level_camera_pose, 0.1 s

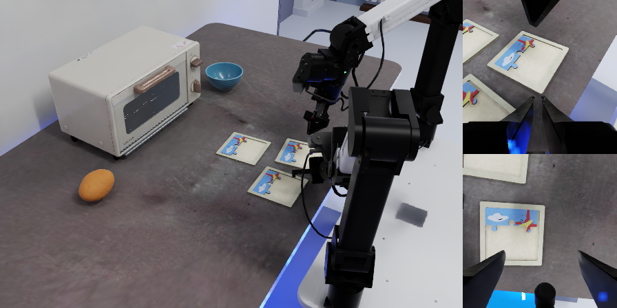R 215 674 1025, -21 96 17, 34 -9 94, 87. L 215 723 889, -11 61 78, 99 1 13, 11. Camera 758, 0 61 80, 100 0 0
R554669506479596517534491594087 L554681472489561578599501513011

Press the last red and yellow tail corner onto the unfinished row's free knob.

R557664507480597517534491593088 L554671469489557581599500513053
